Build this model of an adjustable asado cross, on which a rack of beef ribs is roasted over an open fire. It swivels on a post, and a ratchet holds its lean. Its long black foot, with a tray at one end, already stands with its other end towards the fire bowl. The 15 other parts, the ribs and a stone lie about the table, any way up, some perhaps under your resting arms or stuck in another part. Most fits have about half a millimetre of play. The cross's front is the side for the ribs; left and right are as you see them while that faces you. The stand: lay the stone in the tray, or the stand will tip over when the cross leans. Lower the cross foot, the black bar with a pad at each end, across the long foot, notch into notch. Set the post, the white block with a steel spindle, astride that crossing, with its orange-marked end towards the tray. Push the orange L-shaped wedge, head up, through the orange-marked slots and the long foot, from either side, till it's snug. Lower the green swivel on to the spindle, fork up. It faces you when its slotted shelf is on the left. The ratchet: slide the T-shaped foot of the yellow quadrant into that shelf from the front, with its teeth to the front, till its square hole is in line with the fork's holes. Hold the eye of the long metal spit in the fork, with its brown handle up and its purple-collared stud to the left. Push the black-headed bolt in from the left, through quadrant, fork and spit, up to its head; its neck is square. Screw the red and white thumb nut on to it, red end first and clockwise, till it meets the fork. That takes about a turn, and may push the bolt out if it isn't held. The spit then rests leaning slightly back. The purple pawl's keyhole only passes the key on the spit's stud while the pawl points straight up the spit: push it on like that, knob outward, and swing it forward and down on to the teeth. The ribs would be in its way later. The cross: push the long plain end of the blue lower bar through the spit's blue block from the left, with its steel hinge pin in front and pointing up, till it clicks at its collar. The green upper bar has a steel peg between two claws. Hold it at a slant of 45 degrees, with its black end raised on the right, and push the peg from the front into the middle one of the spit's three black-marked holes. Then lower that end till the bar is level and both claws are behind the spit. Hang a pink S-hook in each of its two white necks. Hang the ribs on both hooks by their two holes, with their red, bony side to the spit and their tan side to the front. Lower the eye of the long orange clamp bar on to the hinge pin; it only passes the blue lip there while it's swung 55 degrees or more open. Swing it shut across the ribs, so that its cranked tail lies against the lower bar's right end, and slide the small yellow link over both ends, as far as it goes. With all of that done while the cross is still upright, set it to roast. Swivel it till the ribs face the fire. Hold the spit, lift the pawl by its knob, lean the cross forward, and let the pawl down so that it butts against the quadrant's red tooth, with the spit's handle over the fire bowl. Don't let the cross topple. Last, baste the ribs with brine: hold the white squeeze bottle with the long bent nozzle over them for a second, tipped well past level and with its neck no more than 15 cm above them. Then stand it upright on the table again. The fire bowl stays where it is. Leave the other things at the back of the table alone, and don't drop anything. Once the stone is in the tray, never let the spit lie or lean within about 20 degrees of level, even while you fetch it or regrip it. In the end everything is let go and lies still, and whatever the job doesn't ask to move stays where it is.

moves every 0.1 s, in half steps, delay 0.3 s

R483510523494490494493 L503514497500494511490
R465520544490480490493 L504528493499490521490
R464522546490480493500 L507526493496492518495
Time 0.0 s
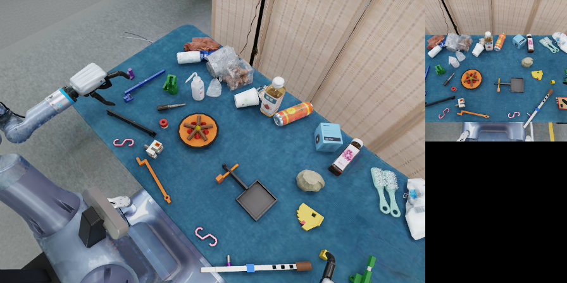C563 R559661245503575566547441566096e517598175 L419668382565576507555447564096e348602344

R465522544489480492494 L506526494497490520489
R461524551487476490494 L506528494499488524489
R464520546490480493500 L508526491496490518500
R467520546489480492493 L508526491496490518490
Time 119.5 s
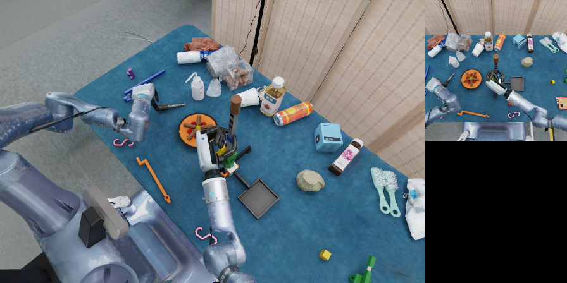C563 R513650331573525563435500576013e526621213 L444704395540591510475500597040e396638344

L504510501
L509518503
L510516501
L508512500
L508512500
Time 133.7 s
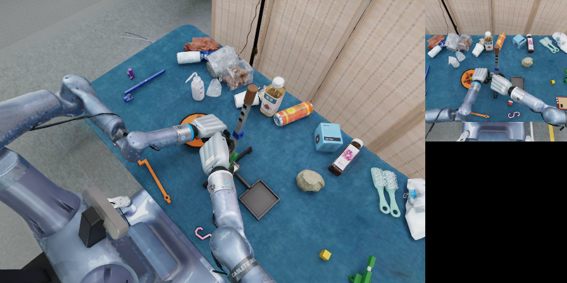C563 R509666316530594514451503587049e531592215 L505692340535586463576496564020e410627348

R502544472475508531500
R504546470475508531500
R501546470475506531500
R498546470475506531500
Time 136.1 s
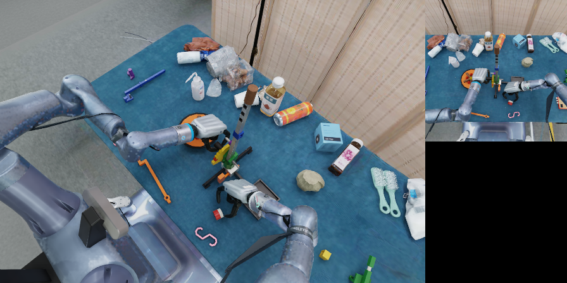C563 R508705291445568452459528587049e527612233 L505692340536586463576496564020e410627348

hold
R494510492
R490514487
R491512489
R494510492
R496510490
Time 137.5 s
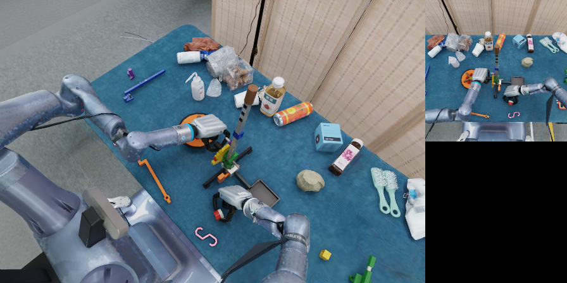C563 R505710287445568452458528587031e526615231 L505692340536586463576496564020e410627348

R501502501500500500475
hold
hold
hold
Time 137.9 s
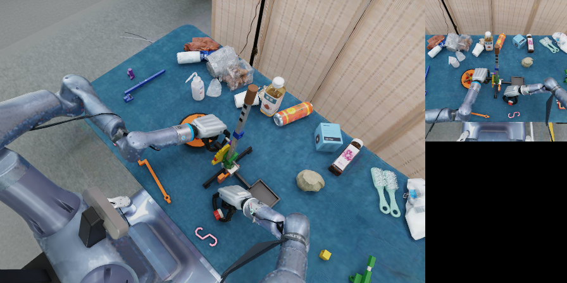C563 R504710288444567452458527587030e526615231 L505692340536586463576496564020e410627348

hold
R503470503
R504438504499502499490
R521408518494510497490
R537398531491518494490
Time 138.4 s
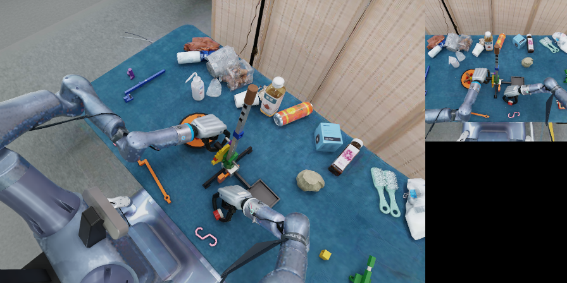C563 R504709288444567451458528586030e527614231 L505692340536586463576496564021e410627348

R546396542490522493490
R546396542489524494490
R546394545489524494490
R544394543489524494490
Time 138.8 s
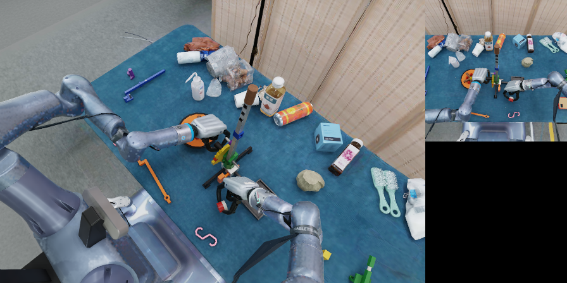C563 R508691292440565453467533588030e530599230 L505692340536586463576496564021e410627348

R539396546493526493490
R537398548494530492490
R527412546500534489490
R522426546504534484490
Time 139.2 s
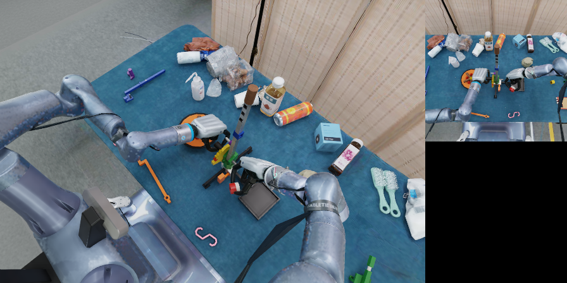C563 R517671300433563460485542590030e527582234 L505692340536586463576496564021e410627348

R510446538508534483490
R506458537513534481490
R500480528515532481490
R500490528520530480490
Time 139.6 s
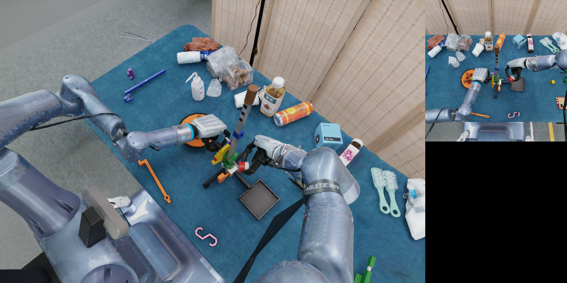C563 R521655310430567478511542590030e522567234 L505692340536586463576496564021e410627348

R499504521521526481490
R502512518524526481490
R504526513528526483490
R504536510528522483490
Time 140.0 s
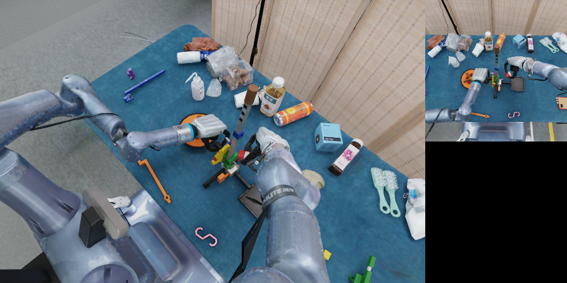C563 R521652315436576501537529588030e515556233 L505692340536586463576496564021e410627348

R506548503530520484490
R510556498532520484490
R510566493532520487490
R508572491532518487490
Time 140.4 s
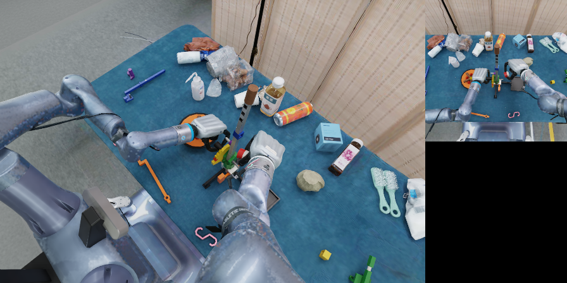C563 R522657318448581527553506584030e513558240 L505692340536586463576496564021e410627348

R508576489534516485490
R508576489532514484490
R503550491518508493490
R500544492516508496490
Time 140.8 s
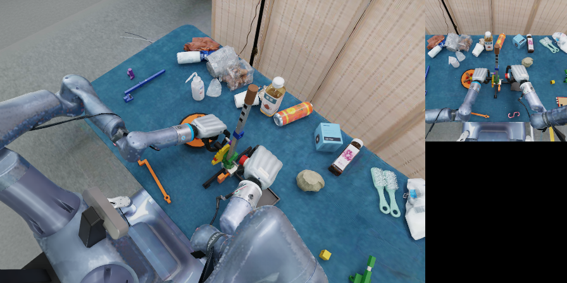C563 R524670317462577552563480575030e521583248 L505692340536586463576496564021e410627348

R510540496521510490490
R504550490517508491490
R500532494513504496490
R497524500508504497490
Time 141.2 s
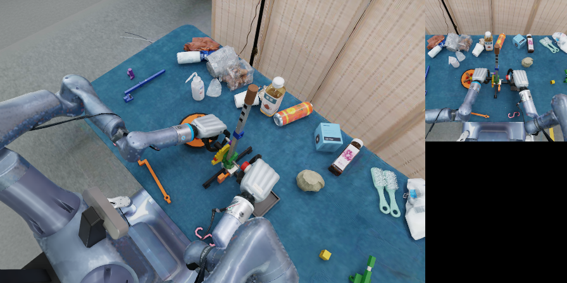C563 R526679316472569566566464566030e521608248 L505692340536586463576496564021e410627348

R497524503506504497490
R496524504504504499490
R497518503504502499490
R497516503504502499490
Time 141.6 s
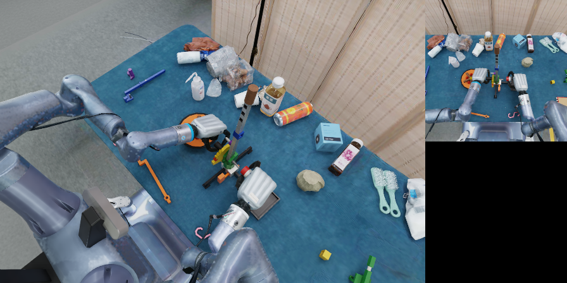C563 R526686316477564573567456560030e517621247 L505692340536586463576496564021e410627348

R499516501506502497490
R497518503506502500490
R499514501
R499510501
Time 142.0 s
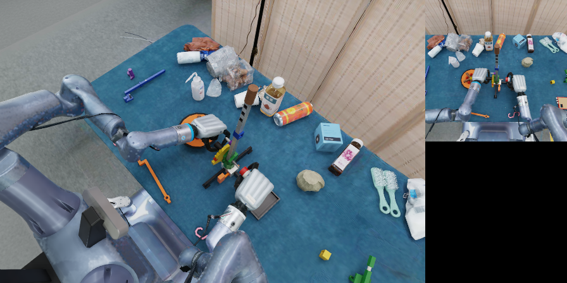C563 R526689316480562576567453557030e514627246 L505692340536586463576496564021e410627348

R500504500
hold
hold
hold
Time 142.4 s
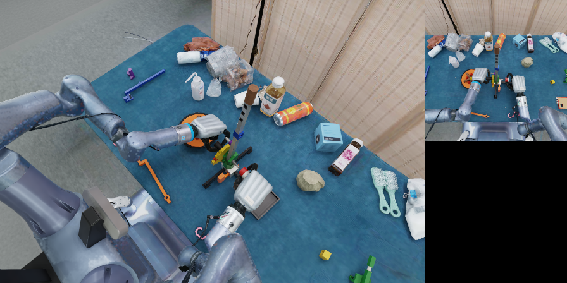C563 R526691317480561577567451556030e512630245 L505692340536586463576496564021e410627348

R493502507
R487502513
R486502514
R490500513
R492500511
R492500511
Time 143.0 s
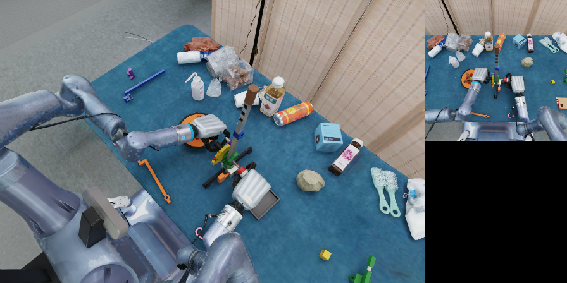C563 R524691318480561577568452556030e511631246 L505692340536586463576496564021e410627348

R493500510
R493500510
R490500510
R490500510
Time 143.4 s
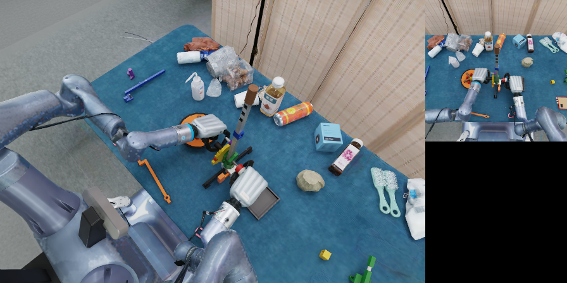C563 R523691320480561577568452556030e510631247 L505692340536586463576496564021e410627348

R493500507
R496500504e500506494
Re501506493
hold
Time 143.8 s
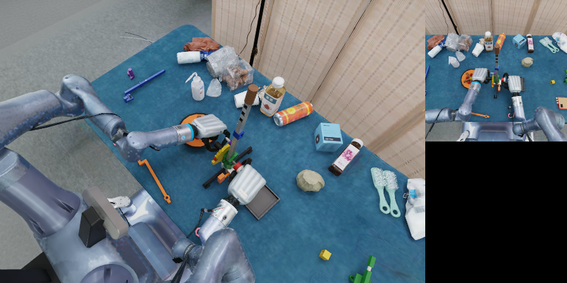C563 R521691321480561577568452556030e509631248 L505692340536586463576496564021e410627348

hold
hold
R497502503
R494502506
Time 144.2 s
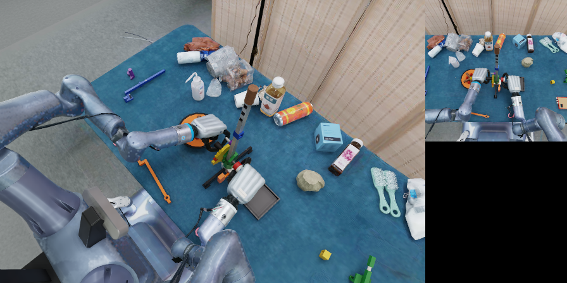C563 R521691322480561577568452556030e509632247 L505692340536586463576496564021e410627348

R493500507
R492500509
R493500507
R494502503
R496502501
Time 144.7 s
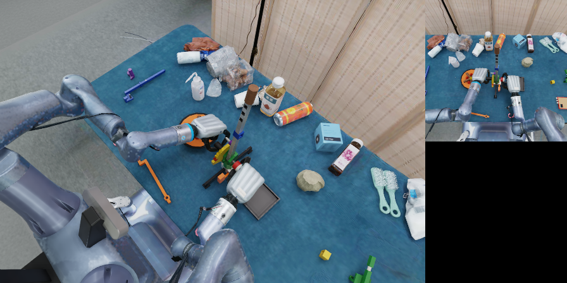C563 R520691323480561577567451556030e509632248 L505692341536586463576496564021e410627348

R496502501
R496502501
R496502501
R496502501
R496502501
R496502501
R496502501
R496502501
R496502501
R496502501
R496500504489500509490
R496500504478498520490
R497500506475498529490
R496500504475498529490
R496500504475498529490
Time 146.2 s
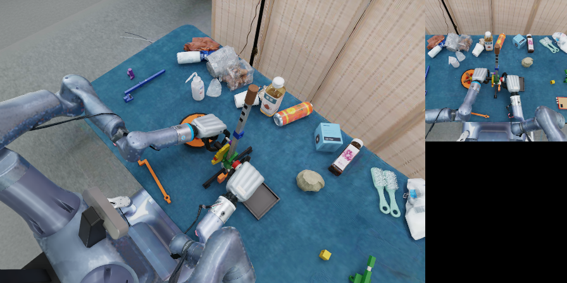C563 R520691323479564574570457557030e511629249 L505692341536586464576496565021e410627349

R496500504476500530490
R496500504476500530490
R496500504476498530490
R494500503476498530490
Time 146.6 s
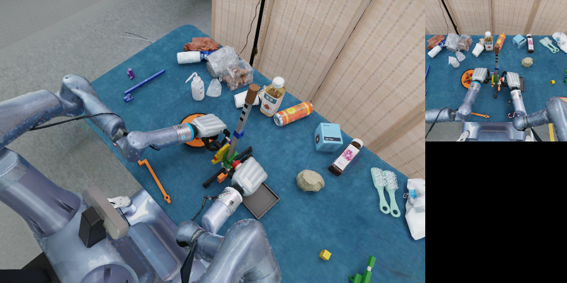C563 R520691323465570562576481563030e518613250 L505692341536586464576496565021e410627349

R496500501475500531490 L501500496
R496500501475500531490 L501500496
R494500503475500531490 L501500496
R496500501476500530490 L501500496
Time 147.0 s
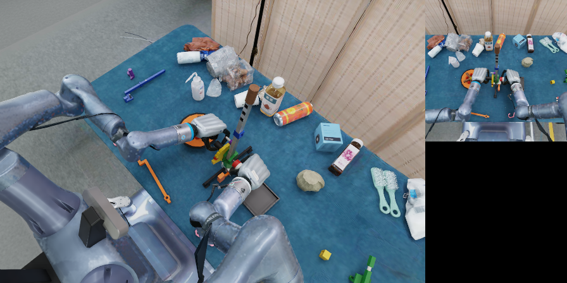C563 R520691324451571550577507564030e522599249 L505691341536586464576496565021e410627349

R494500500476502530490 L501500496
R494500500475502531490 L501500496
R490510493475502531490
R493500502486502520490e412476576
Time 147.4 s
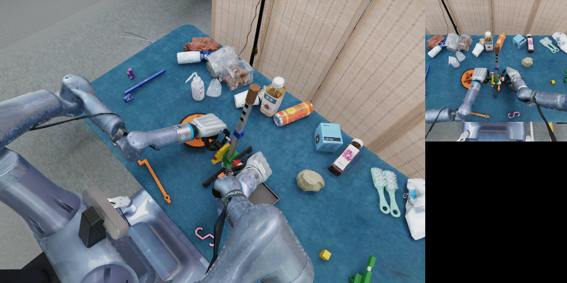C563 R521691324437568538572533560030e519586252 L505691341536586464576496565021e410627349

R493500502485500519490
R493502499478494523490
R492502500475494526490
R493504499475494526490e507590507
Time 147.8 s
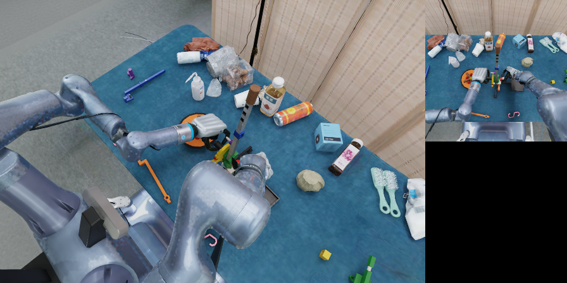C563 R521691324426560532566554552030e505580265 L505691341536586464576496565021e410627349

R493504499485496516490e514560497
R491504497494496506490
R493502499
R493502499
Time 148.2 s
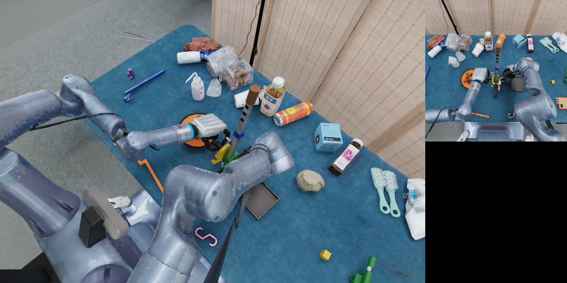C563 R521691324417551522555571543030e497591272 L505691341536586464576496565021e410627349

R494502500
R493502502
R494502500
R494502500
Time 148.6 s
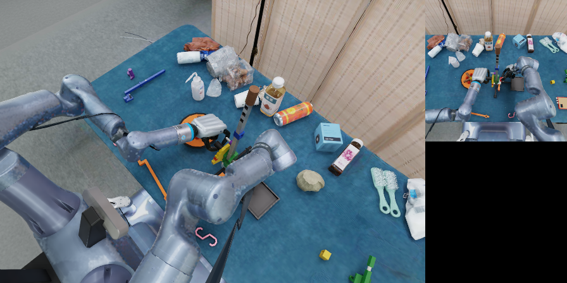C563 R521691324416551520554572543030e498594272 L505691341536586464576496565021e410627349

R494502500
R494502500
R494502500
R494502500
R494502500
R494502500501500501514
R494502500501500501513
R494502500500502503511
R494502500
R496500501
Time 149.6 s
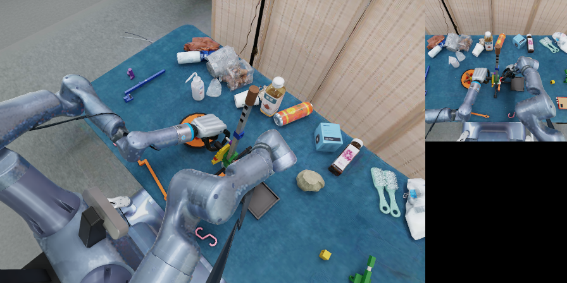C563 R521691324416551520554572543031e498594272 L505691341536586464576496565021e410627349

hold
R514496497506500497524 L497500509
R518494490510500498524 L497500509
R514494494506502500514 L497500509
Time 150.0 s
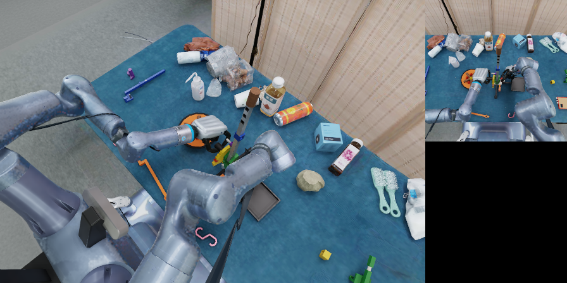C563 R519691324415549520553573543031e498594272 L506691339535586462577496564021e411627348

R507494501514504489505 L499500507
R503498500522500474500 L499500507
R500494506527506470500 L499500507
R494510500521510481500 L499500507
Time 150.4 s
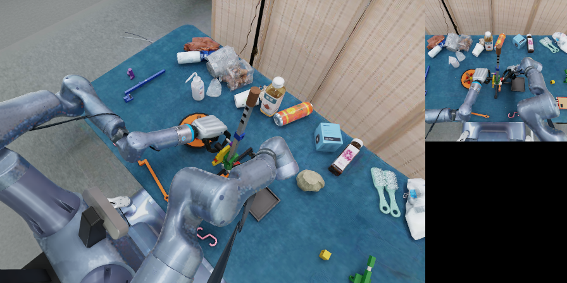C563 R521691322416550521554570547051e500590270 L506692340535586463577496564021e411627348

R509490506518514484500e634504377 L500500506
R518482504522512477500 L499500504
R527474512531502463500e592568389 L499500504
R523480511535502461500e563584413
